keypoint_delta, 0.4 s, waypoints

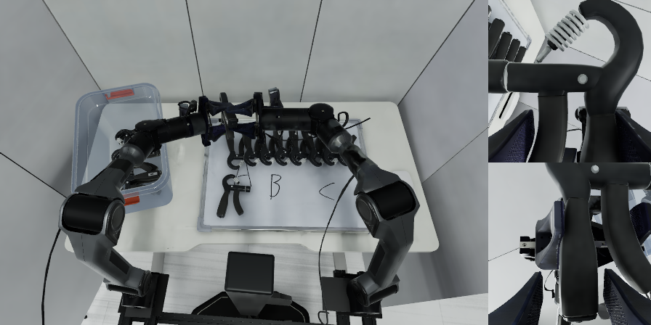R -37 629 468, -98 14 13, 8 93 -36, 47. L -54 669 506, 87 22 43, 3 -92 40, 58. Camera 961, -1 88 47, 100 1 0

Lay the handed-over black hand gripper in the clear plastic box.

R510497479496562481535560474 L411454509458622503447537523
